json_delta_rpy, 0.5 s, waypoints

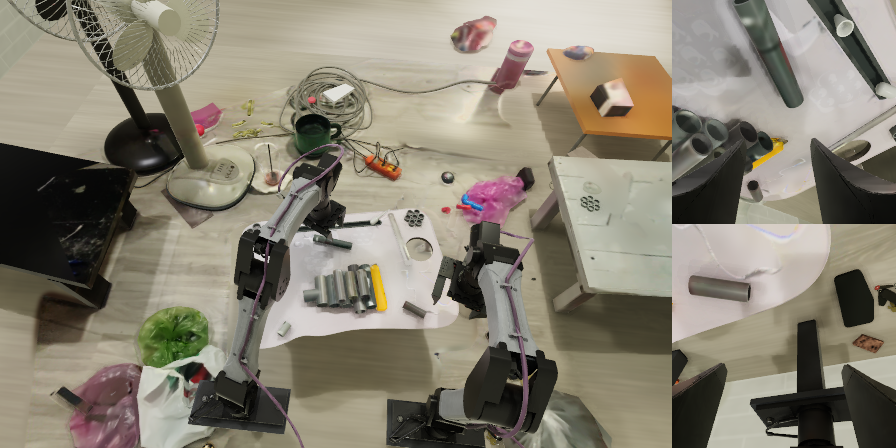R 246 -256 128, 15 -1 -99, -30 -95 -3, 86. L 447 57 103, 15 -7 -99, 87 -47 16, 48. Camera -110 21 985, 55 3 -84, 9 -100 2

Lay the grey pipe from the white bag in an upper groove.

{"right": {"position": {"x": 0.1, "y": 0.0, "z": 0.0}, "rotation": {"roll": 0.0, "pitch": 0.0, "yaw": -0.1}, "grip": 1.00}, "left": {"position": {"x": 16.8, "y": 15.6, "z": -26.2}, "rotation": {"roll": 0.3, "pitch": 4.3, "yaw": 19.3}, "grip": 0.54}}
